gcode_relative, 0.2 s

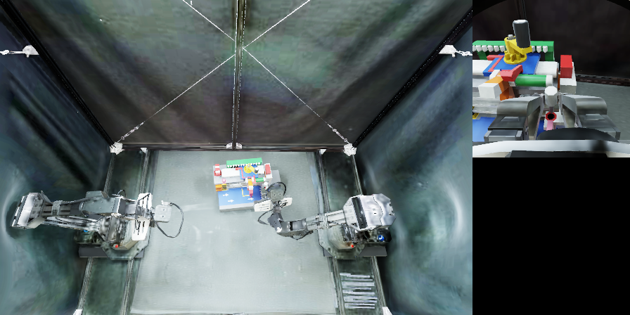R 179 -130 156, 92 18 -34, 18 -98 -2, 14. L 3 283 253, 0 -30 -95, 100 -1 0, 0. Camera -204 28 1219, 43 -3 -90, -1 -100 3

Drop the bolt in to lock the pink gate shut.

T1 G91 G1 X0.2 Y0.1 Z-0.2 A-0.6 B3.0 C0.2 S0.0
